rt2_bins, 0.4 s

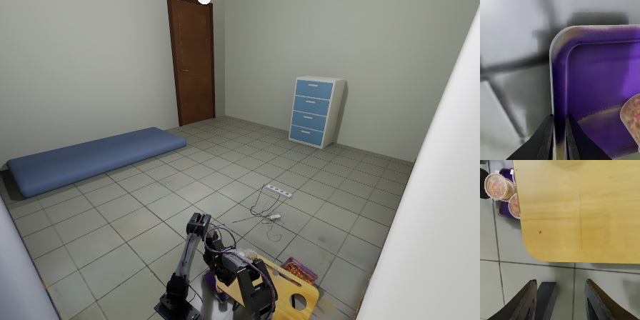R 198 116 89, 24 17 -96, -9 -98 -19, 40. L 352 363 -187, -11 -17 -98, -25 -95 19, 10. Camera -334 -338 1061, 73 52 -44, 58 -82 0

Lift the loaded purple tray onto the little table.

0 128 128 128 128 128 128 143 128 128 128 128 128 129 242
